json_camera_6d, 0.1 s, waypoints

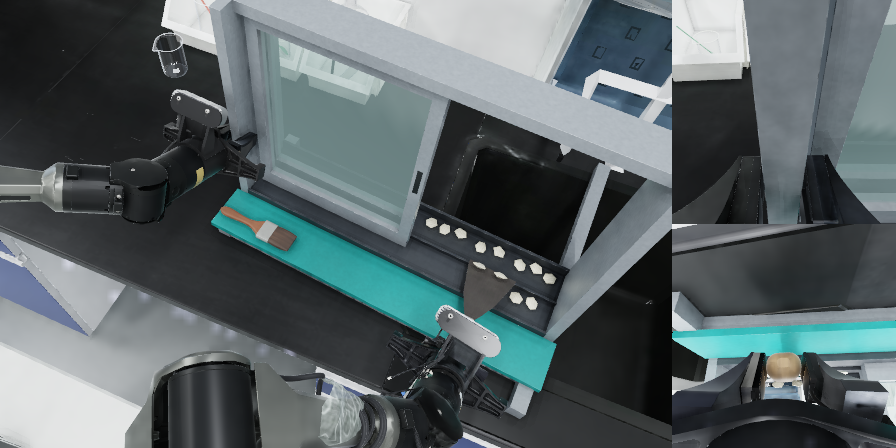R 159 180 764, 33 -12 94, -85 -48 24, 26. L -149 -135 847, 42 -45 79, 88 42 -23, 15. Camera 817, 4 -54 -84
{"right": {"position": [0.159, 0.180, 0.764], "rotation": [-0.420, 0.871, 0.254, -0.847, -0.477, 0.235], "gripper": 0.026}, "left": {"position": [-0.149, -0.135, 0.847], "rotation": [0.233, -0.788, -0.570, 0.878, 0.423, -0.226], "gripper": 0.015}}

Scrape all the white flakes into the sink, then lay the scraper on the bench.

{"right": {"position": [0.153, 0.169, 0.757], "rotation": [-0.395, 0.876, 0.275, -0.867, -0.455, 0.204], "gripper": 0.000}, "left": {"position": [-0.149, -0.134, 0.848], "rotation": [0.228, -0.789, -0.570, 0.879, 0.419, -0.229], "gripper": 0.000}}
